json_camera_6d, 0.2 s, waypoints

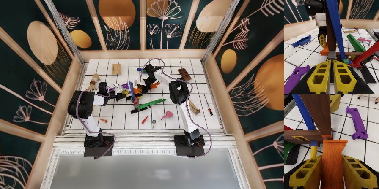R -22 -32 1053, -65 56 51, -32 -81 49, 38. L -115 -13 1002, 92 -15 37, 33 81 -48, 3. Camera 951, -1 -51 -86
{"right": {"position": [-0.022, -0.032, 1.053], "rotation": [-0.688, -0.155, -0.709, -0.318, -0.814, 0.487], "gripper": 0.038}, "left": {"position": [-0.115, -0.013, 1.002], "rotation": [0.229, -0.561, -0.796, 0.331, 0.813, -0.478], "gripper": 0.003}}

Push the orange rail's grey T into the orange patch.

{"right": {"position": [-0.030, -0.030, 1.053], "rotation": [-0.684, -0.150, -0.714, -0.327, -0.812, 0.483], "gripper": 0.000}, "left": {"position": [-0.115, -0.013, 1.002], "rotation": [0.228, -0.562, -0.795, 0.331, 0.813, -0.480], "gripper": 0.003}}
